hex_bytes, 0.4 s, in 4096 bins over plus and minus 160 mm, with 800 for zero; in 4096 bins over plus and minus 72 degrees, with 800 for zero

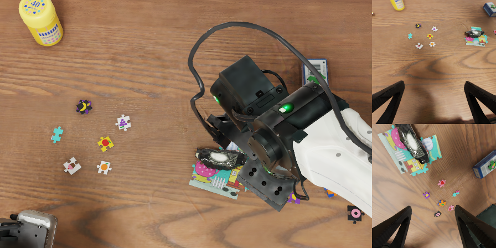R 92 749 261, 10 97 21, 62 -23 75, 66. L -208 730 143, 21 69 69, 97 -4 -25, 91. Camera 850, -5 92 40, 100 5 0

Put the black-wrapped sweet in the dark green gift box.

AE08159529297ED575452800800800800800800000
